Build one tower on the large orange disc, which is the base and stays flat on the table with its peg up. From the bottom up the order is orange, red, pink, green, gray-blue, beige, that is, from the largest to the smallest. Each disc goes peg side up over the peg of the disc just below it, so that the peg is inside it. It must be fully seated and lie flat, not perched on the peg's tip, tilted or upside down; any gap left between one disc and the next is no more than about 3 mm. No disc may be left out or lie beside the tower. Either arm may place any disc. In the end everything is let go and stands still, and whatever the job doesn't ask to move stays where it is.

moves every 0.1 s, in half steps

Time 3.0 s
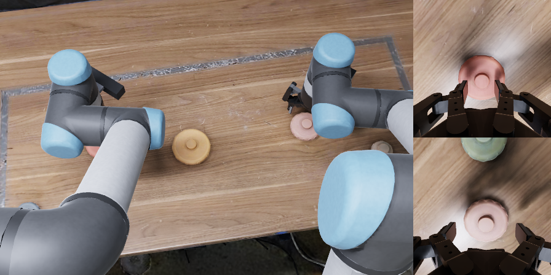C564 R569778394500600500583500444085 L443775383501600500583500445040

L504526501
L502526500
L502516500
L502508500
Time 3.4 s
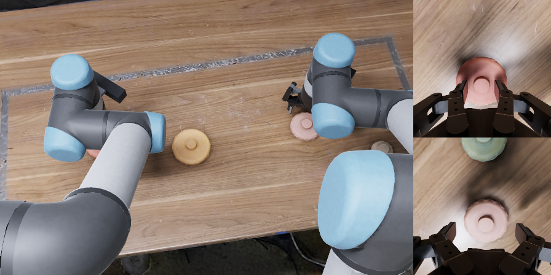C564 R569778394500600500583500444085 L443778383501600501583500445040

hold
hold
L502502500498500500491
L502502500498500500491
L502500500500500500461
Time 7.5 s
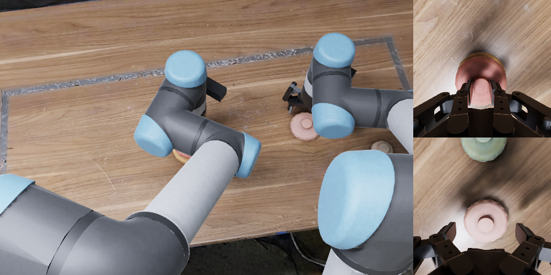C564 R569777394500600500583500444085 L497772380500600500583500445025

L500506500
L500506500
L498506500
L498506500
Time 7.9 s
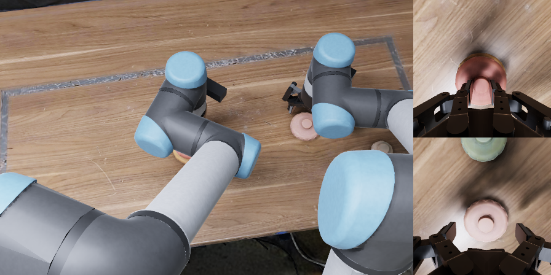C564 R569777394500600500583500444085 L497773380500600500583500445025

L498506498
L500508498
L500508498
L500506500
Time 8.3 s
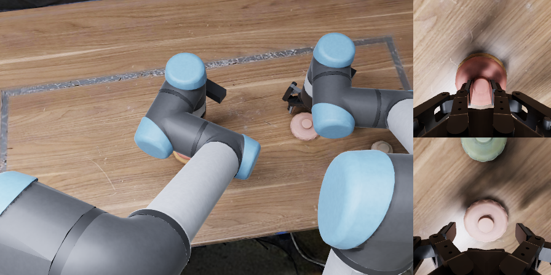C564 R569777394500600500583500444085 L497774380501600500583500445025

L500500500
hold
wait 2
R500520498 L500500500500500500540
R500538498 L500500500500500500540
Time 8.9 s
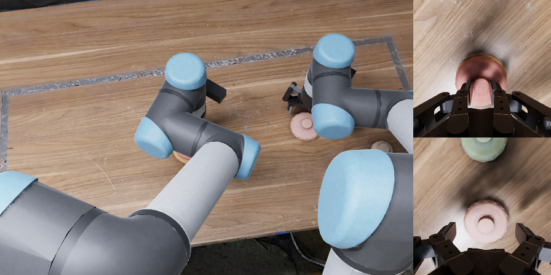C564 R569778394500600500583500444085 L497774380500600500583500445025

R501552496 L500498500500500500540
R500550498 L500498500500500500539
R499534496 L494484497500500500525
R499516496 L490468497500500500513
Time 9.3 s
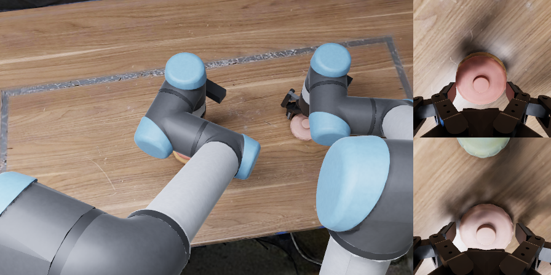C564 R569786395500600501583500444085 L497773380500600499583499445073

R499504496 L454462479
R499504496 L424466467
R499504496498500500495 L384480447
R499504496498500500495 L371490439
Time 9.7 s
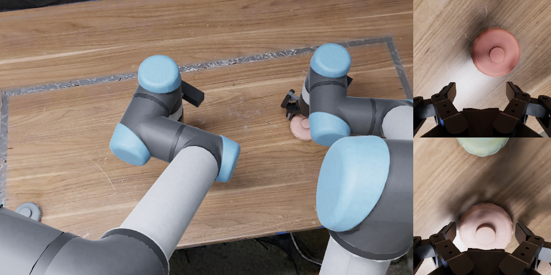C564 R569786394500600500583500444082 L482769373500600499583499445073

R500502498498500500460 L360498433
R500498500500500500460 L360500433
R494484499500500500460 L360500433
R488468498500500500460 L360500433
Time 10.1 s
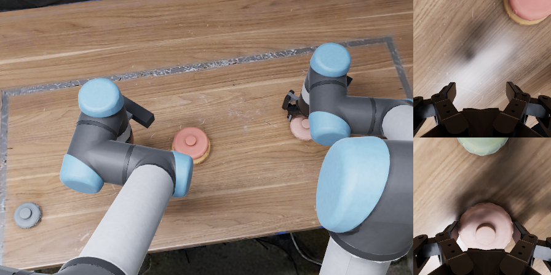C564 R568785394500600500583500444074 L457769361500600499583499445073

R451454491500500500460 L360500433
R417450488500500500460 L360502433
R378454480 L360502433
R363458480 L362502434
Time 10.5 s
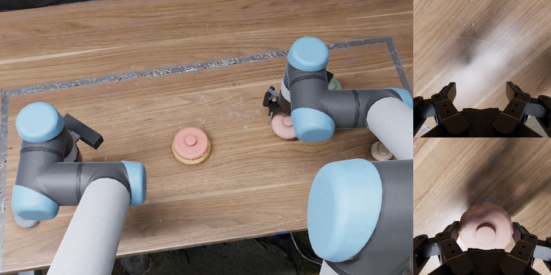C564 R553777391500600499583499444074 L431770349500600499583499445073

R352464477 L364504434
R352464479 L368506435
R352466479 L389516446
R352468477 L410524455
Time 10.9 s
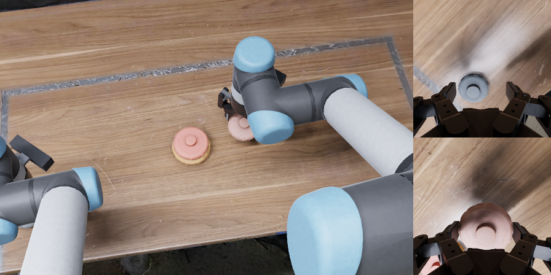C564 R526771387500600500583499444074 L409772338501600500583499445073

R356472477 L449532475
R360476478 L474532486
R383486481 L494522497
R401496484 L498508498
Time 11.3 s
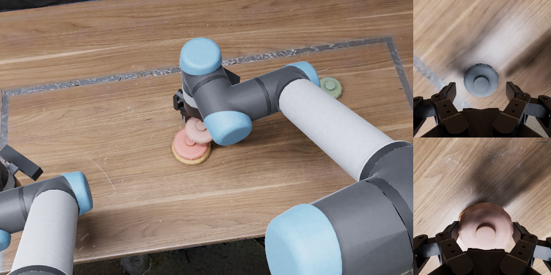C564 R502767383500600500583500444074 L404777336501600500583499445073

R441510490
R464518495
R491522495
R497522493
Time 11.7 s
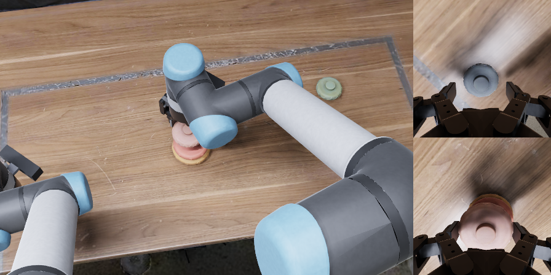C564 R496770382500600500583500444074 L404777336501600500583499445073

R501518492
R503518492
R501512494
R501508496
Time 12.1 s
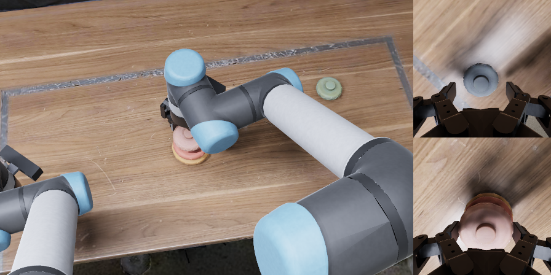C564 R497772381500600500583500444074 L404777336501600500583499445073

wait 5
R502504498
R502504498
R502506498
R502504498
